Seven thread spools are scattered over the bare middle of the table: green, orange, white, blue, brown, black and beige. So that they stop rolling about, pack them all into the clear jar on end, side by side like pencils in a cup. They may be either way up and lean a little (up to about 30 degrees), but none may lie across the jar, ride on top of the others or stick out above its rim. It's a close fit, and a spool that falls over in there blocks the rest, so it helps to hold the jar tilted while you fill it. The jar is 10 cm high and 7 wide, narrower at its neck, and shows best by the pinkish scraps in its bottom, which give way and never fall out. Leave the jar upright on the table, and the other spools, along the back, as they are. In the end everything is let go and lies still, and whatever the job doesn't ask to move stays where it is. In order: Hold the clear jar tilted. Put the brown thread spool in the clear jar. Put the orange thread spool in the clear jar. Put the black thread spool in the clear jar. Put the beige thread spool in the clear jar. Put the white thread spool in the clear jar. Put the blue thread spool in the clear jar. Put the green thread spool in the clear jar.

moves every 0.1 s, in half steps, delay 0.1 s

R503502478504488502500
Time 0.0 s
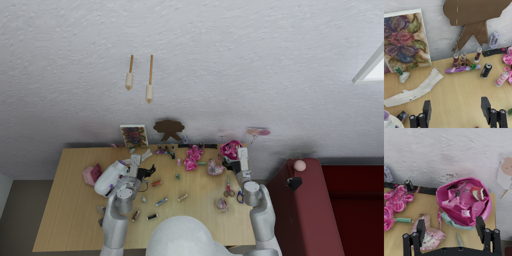C562 R549782358486556582598499518071e581772230 L442786352514560579599497485071e416775229

R505506456509476507500
R515518435507476505500
R517526423504478502500
R513524421504480502500
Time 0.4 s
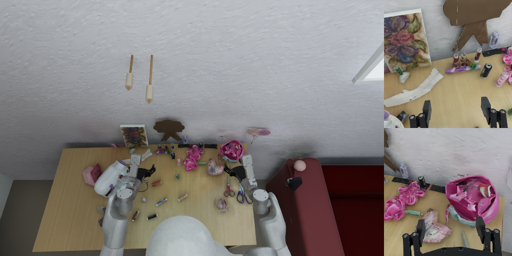C562 R549782348469548582594503534071e589764218 L442786352514560579599497485071e416775229

R513526421504482502500
R513528421506482503500
R513528423506482503500
R513532423504482504500
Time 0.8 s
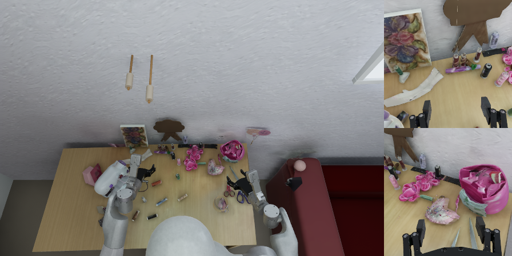C562 R551785334456542580588503547071e594753203 L442786352514560579599497485071e416775229

R513532423504482504500
R515532425506484505500
R513534425506484505500
R510536427506484505500e498462468
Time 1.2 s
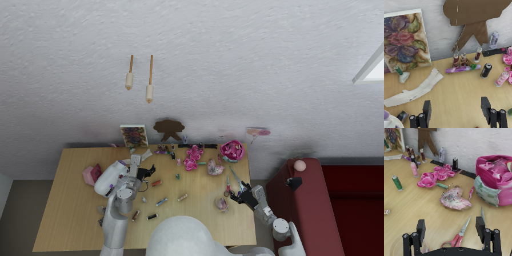C562 R552789319444535575581503559071e594744193 L442786352514560579599497485071e416775229

R510534431507484505500
R508540432507484505500
R507542440507486505500
R504540450506486505500
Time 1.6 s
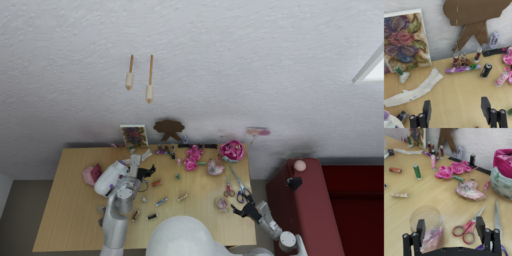C562 R552795306434528570573502569071e593740190 L442786352514560579599497485071e416775229

R502530462504490504500
R499526478504492504500
R495526489506492505500
R494524495506492503500
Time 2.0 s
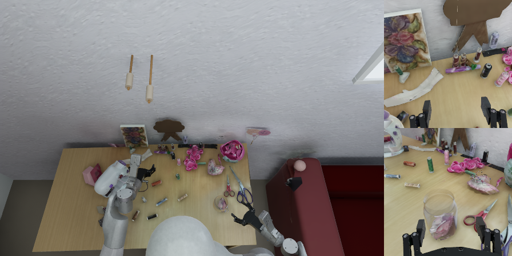C562 R552801300428523565567501574071e593741190 L442786352514560579599497485071e416775229

R496518498506494503500
R496514498504494502500
R498514498504494502500
R498514498504494502500
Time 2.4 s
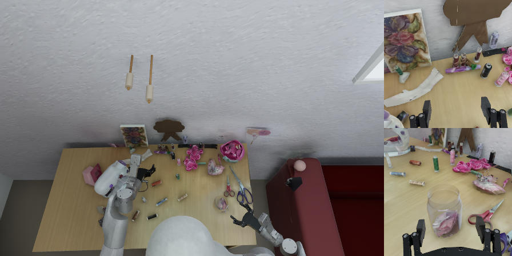C562 R551804300425520563564500577071e593745193 L442786352514560579599497485071e416775229

R498514498
R498510500502498500500
R498504500
hold
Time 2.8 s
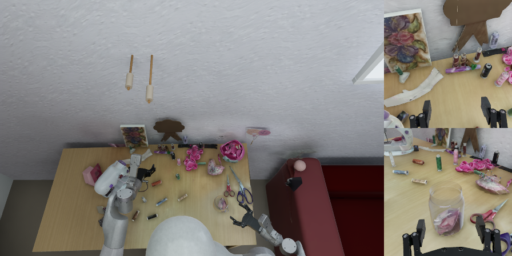C562 R551806299423519562563500578071e593747195 L442786352514560579599497485071e416775229

hold
hold
R474504515509500511500
R450506531516500520500
R447504538516500520500
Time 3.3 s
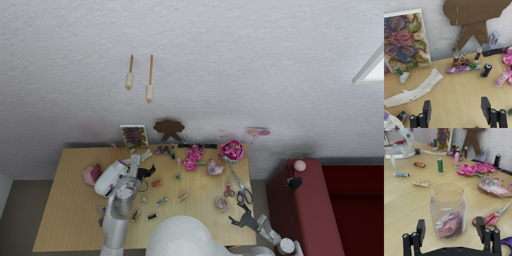C562 R546807301422511562562500578071e591750197 L442786352514560579599497485071e416775229

R457500539509500511500
R466498534
R471498527
R476496519
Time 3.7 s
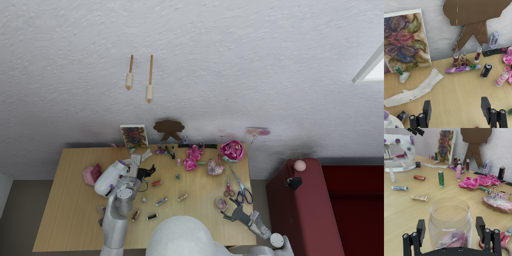C562 R539808308422505562562500578071e587757201 L442786352514560579599497485071e416775229

R480498516
R484498514
R486498513
R487498511
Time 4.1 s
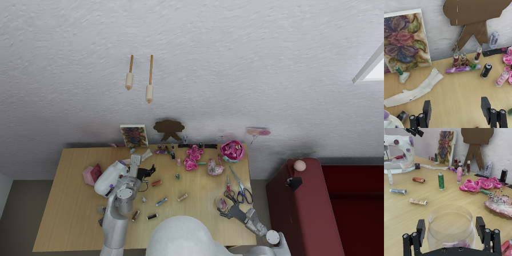C562 R535808310422505562562500578071e586759203 L442786352514560579599497485071e416775229

R487498511
R487498511
R491498509
R495498506
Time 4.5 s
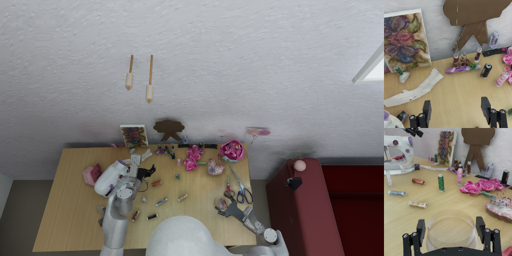C562 R533807312422505562562500578071e585760203 L442786352514560579599497485071e416775229

hold
hold
hold
R500500500500500500474
R500500500500500500474
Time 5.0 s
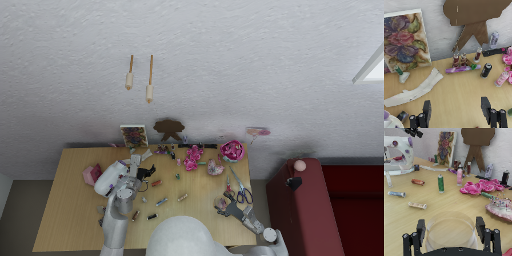C562 R533807312422505562562500578066e585761204 L442786352514560579599497485071e416775229

R500500500500500500480
R500500500500500500480
R500492500500500500480
R500484500
R500480504509504489490 L494506479502506500464e459478471
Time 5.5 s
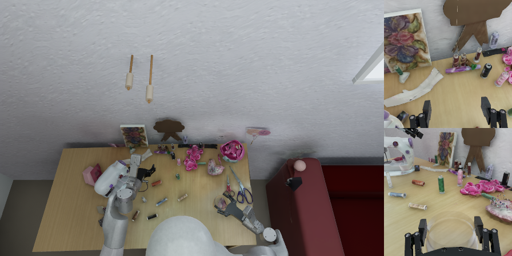C562 R532806312422504562562500578066e584760203 L442786352514560579599497485071e413773227

R497478508519510476490 L487512458504510498464e434462442
R486478513521510478490 L475530437502510502474
R480482516516506484490 L478536431500508502492
R477484522516506484490 L476540427500508502500
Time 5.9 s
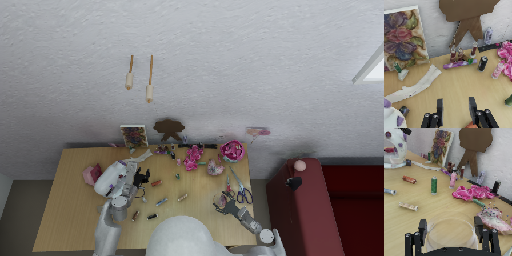C562 R530803315426509567565480574066e582760200 L439788343520557580598497478035e405767217

R484488514511504489490 L484528450
R482490514509504491490 L484532450498506500500
R480494520512506485490 L482530444502508498500
R475490525514506483490 L476542429500508502500
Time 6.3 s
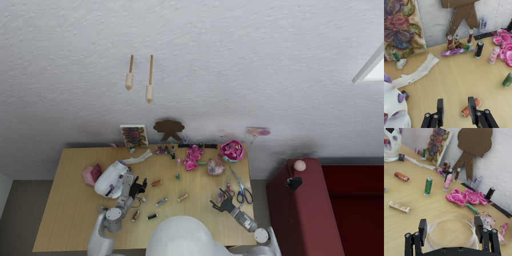C562 R527802318430511570564467569066e578761199 L436793333525554580596496473035e401758204

R484492516509504491490 L484532448
R482492516509504489490 L484532450500504500500
R477498522512504483490 L482532444502506498500
R473492525512504483490 L476546429498506500500
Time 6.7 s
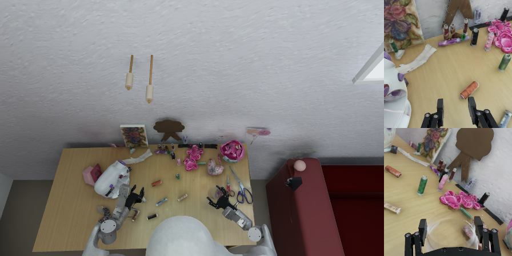C562 R523801322433513573562455565066e574763199 L433798323528553580595497469035e400749194

R484494518507504491490 L484532450
R482494516509504489490 L482532450500504502500
R478500520512504483490 L480534443502508500500
R473494525512504483490 L476546429500508500500
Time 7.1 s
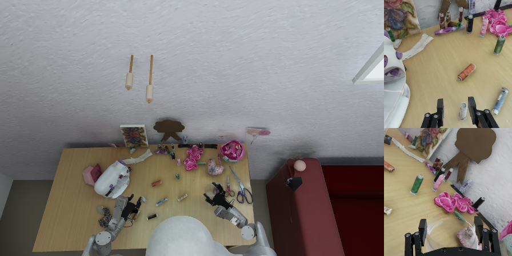C562 R519801326436515576558444559066e570765200 L430803313532551580593498464035e400742187

R484494518507502489490 L483532452
R482494518509502489490 L483532452498504500500
R480500520510504483490 L484532448502506500500
R478498520510504485490 L481540441500504500500
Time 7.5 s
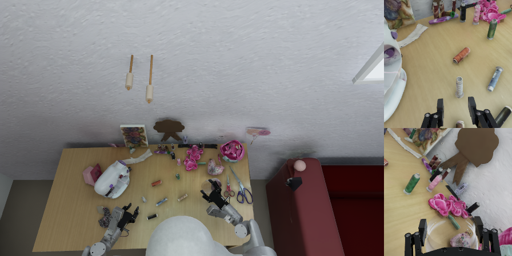C562 R515801330440517578552434554066e567767202 L426809303535549580592499460035e401737183

R482496516507502489490e503506510 L486532450500504500500
R486498515507502489490e511504511 L488528462500504500500
R489500511507502489490 L489526471
R489500509505502491490 L493522475500502500500
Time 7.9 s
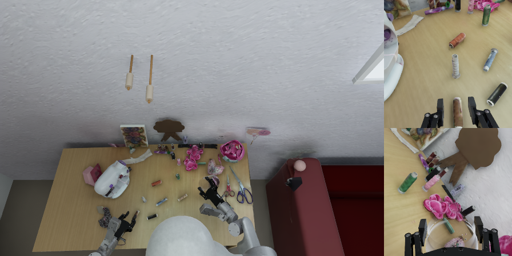C562 R512801333443517580547427549066e566768203 L424814296537548579591499458035e402735181

R491500507503500492490 L495518477500504500500
R493498505503500494490 L496516479
R495498506503502494490 L496514483500502500500
R493498505503502494490e511500507 L498514484
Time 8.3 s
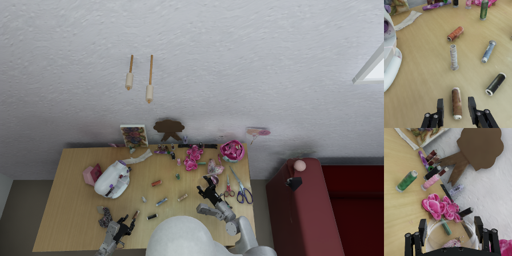C562 R511801334445519581544424548066e565769204 L423817293539548579590499456035e402735181

R493498505504500496490e515502508 L498514484500502498500
R496500504505498494490 L498510486
L497506494
hold
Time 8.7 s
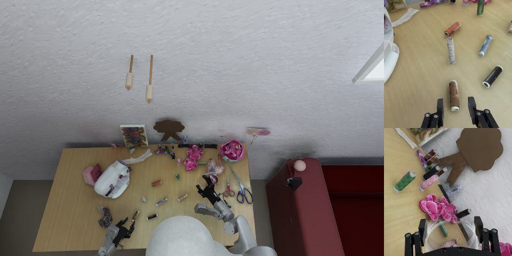C562 R510801335445518582542421546066e567769205 L422819291540547579589499455035e403735181

hold
hold
L504504504500502500494
L507506511500502500494
L506504517
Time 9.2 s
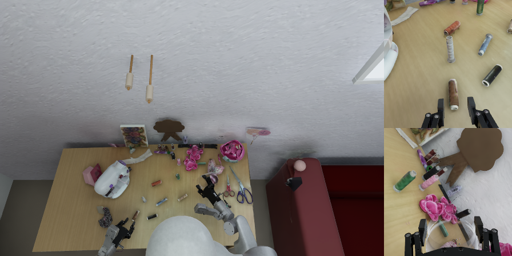C562 R510801335445519582541421546066e567769205 L423820291540547578589498455030e402736181

L504504517
L504506517
L504506517
L504504515
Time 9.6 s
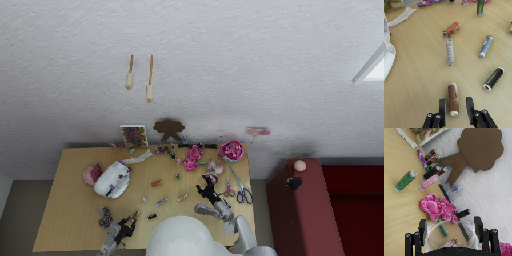C562 R510801335445519582541421546066e567769205 L424821294541547578589498455029e402738183

L501508508
L500512504
L498514504
L499512506
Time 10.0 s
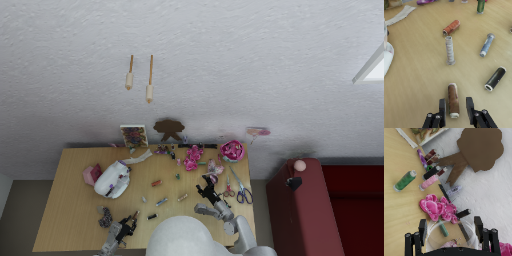C562 R510801335445519582541421546066e567769205 L424823294541548578589498455029e402740184

L499514506
L500514504
L500512504
L502508504
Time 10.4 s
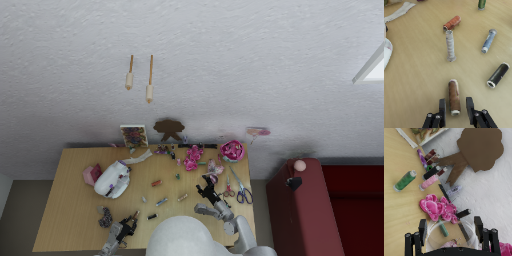C562 R510801335445519582541421546066e567769205 L424826294540548578589498455029e403742185

L502506504
L500506504
L500506504
L500506504
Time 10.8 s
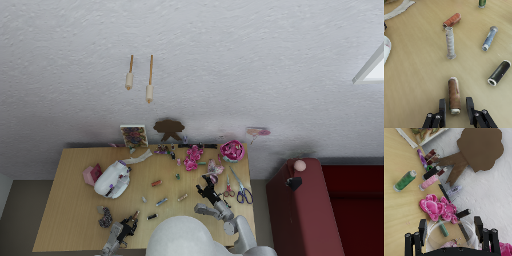C562 R510801335445519582541421546066e567769205 L424827295540548578589498455029e403743185

L502506504
L502506504
L500506502
L500500500
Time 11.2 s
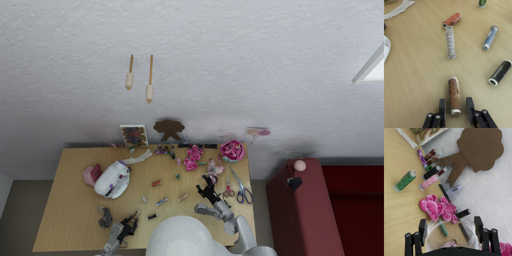C562 R510801335445519582541421546066e567769205 L424828295541547578589499455029e403744186

hold
hold
hold
hold
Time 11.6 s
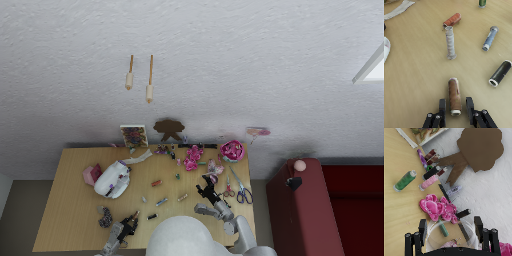C562 R510801335445519582541421546066e567769205 L424828295541547578589499455029e403744186

L498500498
L496498498
L496498498500502500471
L498498500500502500471
L498500500500500500482
L500500500500500500485
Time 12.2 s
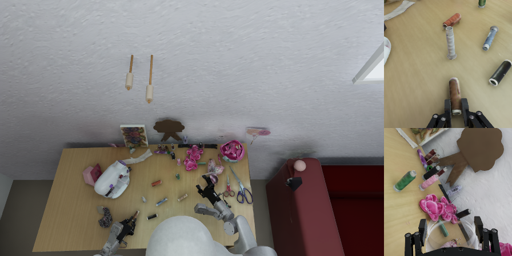C562 R510801335445519582541421546066e567769205 L424828295541547578589499454015e403743186

L500488500500500500485
L500476500500500500485
L498460500495506506490
L496452502491512511490
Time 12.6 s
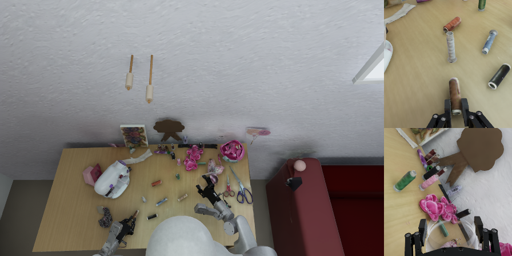C562 R510801335445519582541421546066e567769205 L424823295541549577588499453015e401740185

L510426515490514513490
L527410525488514513490
L550410536490516513490
L565422544490516513490
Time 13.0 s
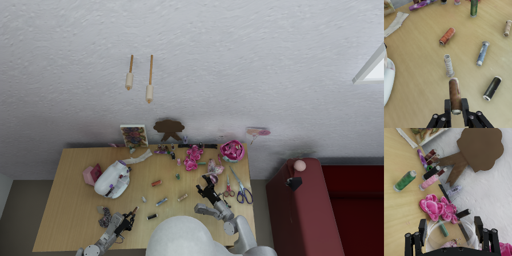C562 R510801335445519582541421546066e567769205 L428808300543559568583503445015e394732186

L568440542493514509490
L561448545497514508490
L557456543495512507490
L561460545497512508490
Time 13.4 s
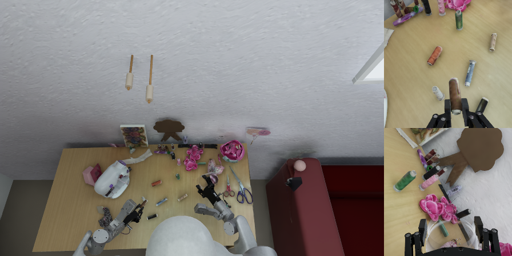C562 R510801335445519582541421546066e567769205 L440800306544567559578504438015e387733195

L563462546497512506490
L563464544497512506490
L565466544497514508490
L567468544497514508490
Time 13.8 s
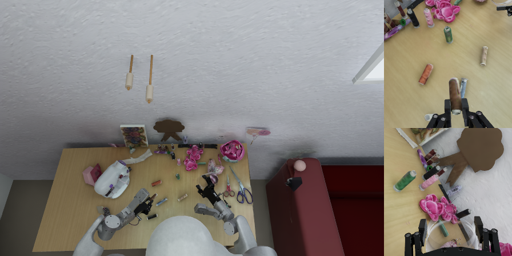C562 R510801335445519582541421546066e567769205 L453795313545573552573503432015e383741211

L565466546499512506490
L567468544500512504490
L569474544497512506490
L570474542497512506490
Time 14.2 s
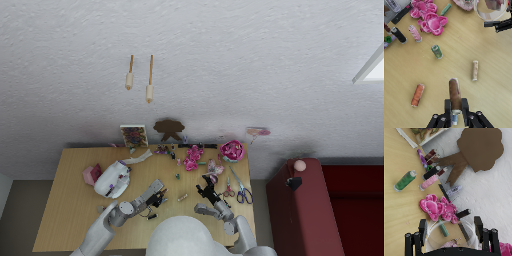C562 R510801335445519582541421546066e567769205 L465792319545578544567504426015e384750231

L574474541498512504490e525522618
L572480536498512504490e501478631
L566484538497512508490
L563488533497512510490
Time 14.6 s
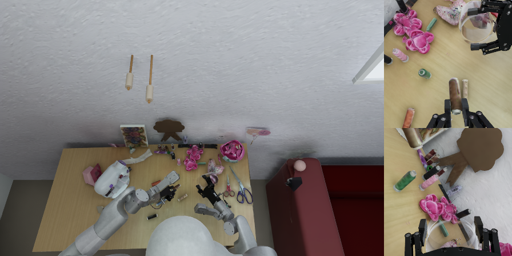C562 R510801335445519582541421546066e567769205 L480790324546581536561501421015e388753253

L563490527499512506490
L556492523500512504490
L547496513498508504490e523474565
L535498508500506504490e518476552
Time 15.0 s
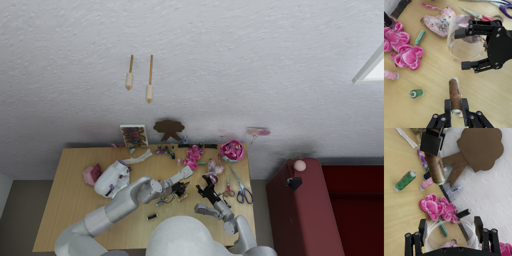C562 R510801335445519582541421546066e567769205 L491790327546584530555500417015e392748270

L528500503500506504490
L522502499498506504490
L518500498
L514498500500504502490e501472526
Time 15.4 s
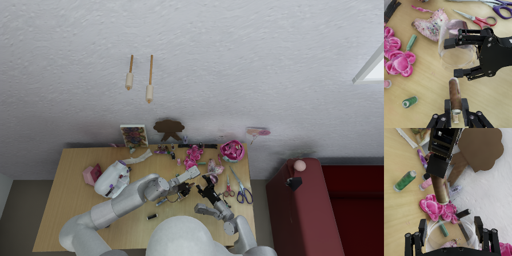C562 R510801335445519582541421546066e567769205 L496791326545585527552500415015e395745276

L514500500e499464528
L509498507502504502490
L510500503
L510498503500502502490
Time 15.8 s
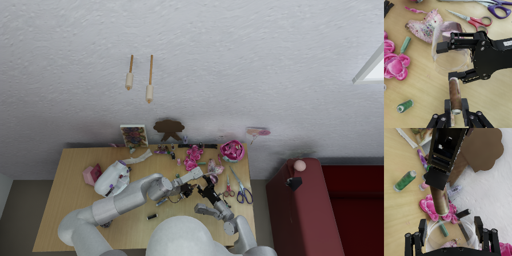C562 R510801335445519582541421546066e567769205 L499792325545586525550499413015e396742280

L506498503e500476518
L504496504e494474515
L497494512
L497496508
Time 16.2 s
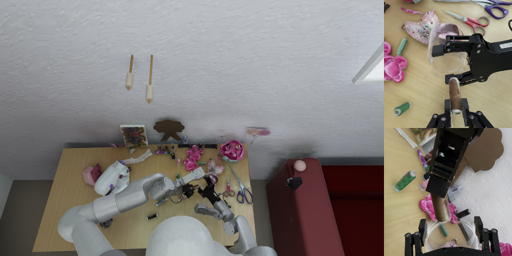C562 R510801335445519582541421546066e567769205 L500792325545586524549499413015e396740282

L497496506
L497496506
L500496504
hold
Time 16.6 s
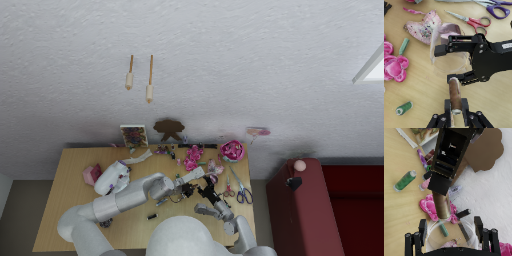C562 R510801335445519582541421546066e567769205 L499792325545586524549499413015e396739282

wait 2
L501502506
L503506510500502498490
L505506509e496470516
L503508508e498464520
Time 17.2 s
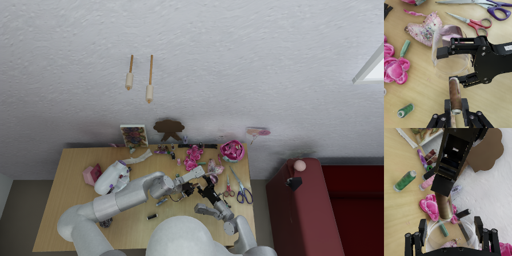C562 R510801335445519582541421546066e567769205 L500793326546585524548498413015e396738283

L500508514
L501506510
L507506505
L511508505e508476519
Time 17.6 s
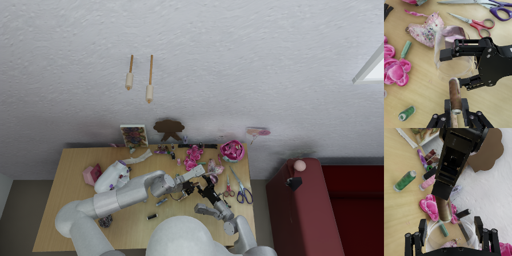C562 R510801335445519582541421546066e567769205 L500794328545586524549499413015e396734286

L512508503e508470521
L507506509
L509506507
L509506505
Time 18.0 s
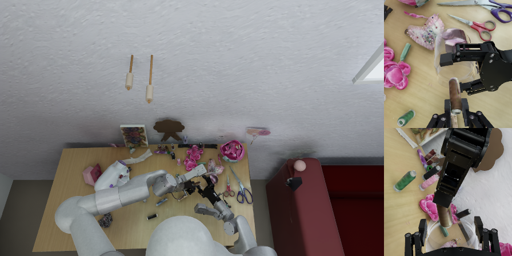C562 R510801335445519582541421546066e567769205 L502795329545586524549499413015e398730289

L509506505e509484513
L512508503e510482515
L507506505
L509508505
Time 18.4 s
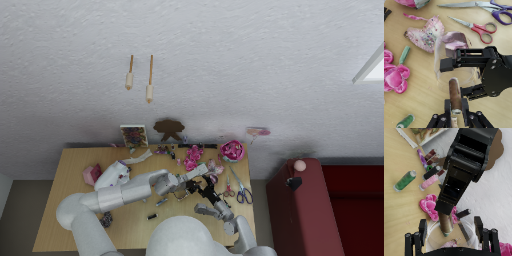C562 R510801335445519582541421546066e567769205 L504797330545586524549499413015e399729291

L511508505
L512508503
L510510501e511490511
L512512501e513490512
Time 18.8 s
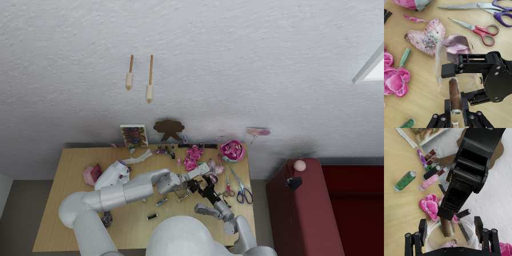C562 R510801335445519582541421546066e567769205 L506798331546586524549499413015e401729292

L509506505
L510506503
L512508503
L510508503
